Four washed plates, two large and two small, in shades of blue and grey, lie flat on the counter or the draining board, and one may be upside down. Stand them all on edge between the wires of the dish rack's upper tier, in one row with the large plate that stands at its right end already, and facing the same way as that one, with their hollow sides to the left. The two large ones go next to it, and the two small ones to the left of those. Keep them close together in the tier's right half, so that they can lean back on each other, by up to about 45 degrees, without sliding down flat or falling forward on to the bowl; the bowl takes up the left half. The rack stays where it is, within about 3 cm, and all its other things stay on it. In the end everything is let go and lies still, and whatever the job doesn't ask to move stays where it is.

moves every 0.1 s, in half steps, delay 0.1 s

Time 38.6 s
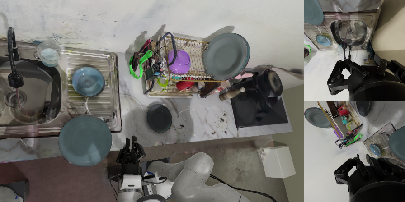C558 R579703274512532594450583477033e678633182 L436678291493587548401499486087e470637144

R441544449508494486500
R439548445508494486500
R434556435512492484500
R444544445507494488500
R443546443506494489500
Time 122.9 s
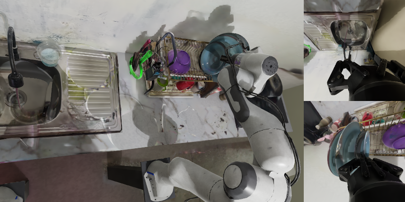C558 R695667382526581553403522513005e649609234 L436678291493587548401499486087e470637144

R503464515
R501462511
R501458508
R501456506
R500456503
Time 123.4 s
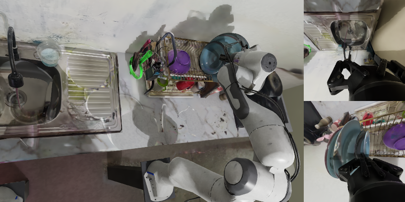C558 R696669384526582552403523512005e650609236 L436678291493587548401499486087e470637144

R500456503
R499460502
R498472499
R500486497
R499496494
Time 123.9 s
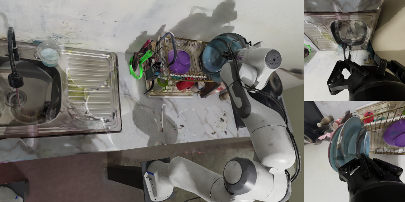C558 R696664385527581552404524512005e650609237 L436678291493587548401499486087e470637144

R499502494
R499504494
R498504496
R498504496
R498508496
R501514496
R501518496
R502520497
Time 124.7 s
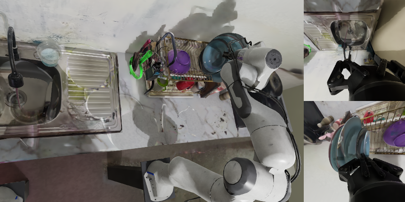C558 R696664385527582551404524512005e650609237 L436678291493587548401499486087e470637144

R503522500503502500495
R502520501
R502520504
R501520506
R499518507506502499495
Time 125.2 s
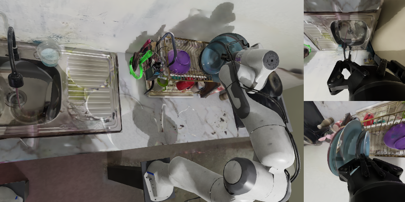C558 R696667384527582550404524512005e650609237 L436678291493587548401499486087e470637144

R499520507506504499495
R498520509504504501495
R498520509506504502495
R497520510506504502495
R497522510507502501495
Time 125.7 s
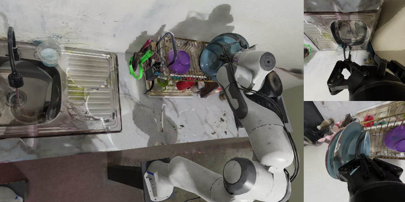C558 R696670383528582549404525512005e649609237 L436678291493587548401499486087e470637144

R497522510506502502495
R497522510506502502495
R497522510506504502495
R497520513506504502495
R497522513506504502495
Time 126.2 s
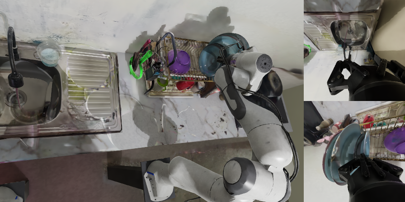C558 R696673383528582550404525512005e649609237 L436678291493587548401499486087e470637144

R497524513506504502495
R499528512506502502495
R499532512506502502495
R500536510
R499538507
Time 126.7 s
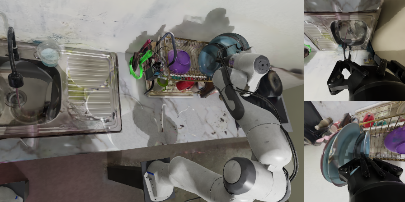C558 R695674384528581551404525512005e649609237 L436678291493587548401499486087e470637144

R501536506
R499534504
R500534503
R500534503
R500534503
R500534503
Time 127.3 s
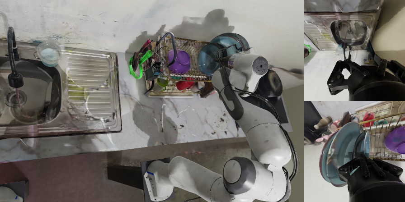C558 R695675384528580553404525513005e649609237 L436678291493587548401499486087e470637144

R499532502
R498528499
R500500500500500500495
R500500500
hold
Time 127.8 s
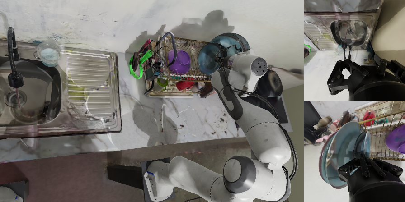C558 R696675385528580553404525514005e650609238 L436678291493587548401499486087e470637144

hold
R500500500500500500514
R500500500500500500513
R500500500500500500512
R499492504
R499488504
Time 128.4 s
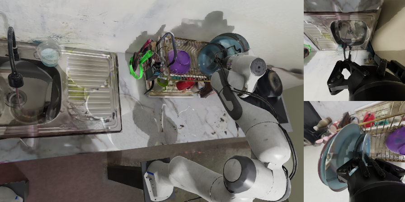C558 R696677384528580552404525514018e650609238 L436678291493587548401499486087e470637144

R498488506
R498488506
R499488504
R499490504
R499492502
R500496500
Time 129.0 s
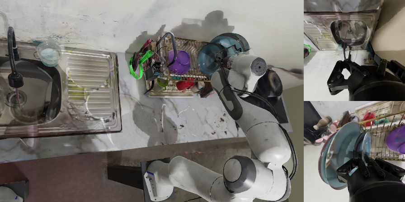C558 R696676385528580553404525514018e650609238 L436678291493587548401499486087e470637144

R497488495
R495478491
R489454481
R485436470
R477416454
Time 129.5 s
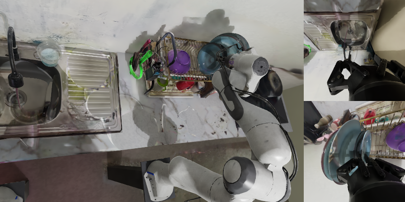C558 R696672385529579554404525515018e649609236 L436678291493587548401499486087e470637144

R471404444
R469418430495498503524
R470440425495496503524
R476464427495494503520
R482488442496494505512
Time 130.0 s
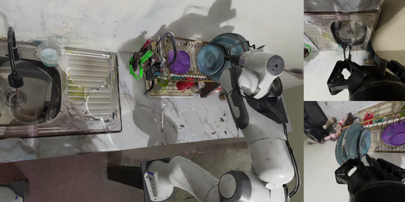C558 R693656377531578554405526517030e644609227 L436678291493587548401499486087e470637144

R485502448496494505522
R487508452495494506520
R487510454495494506520
R488508457495494506511
R488506460496494505500
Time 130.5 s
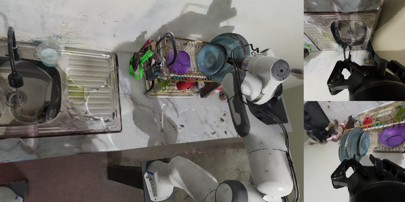C558 R691652370532578554405526517060e641611220 L436678291493587548401499486087e470637144

R487508462496494505500
R486508463496494505500
R486508463495494506500
R489510469495494506500
R491512475495492506500
